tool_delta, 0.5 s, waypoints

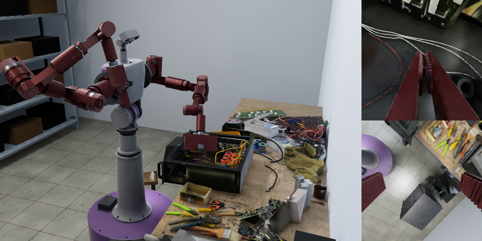R -230 422 1368, 24 97 -10, 35 -18 -92, 92. L 93 795 1518, -4 79 -61, -100 -8 -4, 3. Camera 835, 0 34 94, 100 0 0

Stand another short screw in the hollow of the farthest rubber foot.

R500500500500500500499 L498500502500500500499
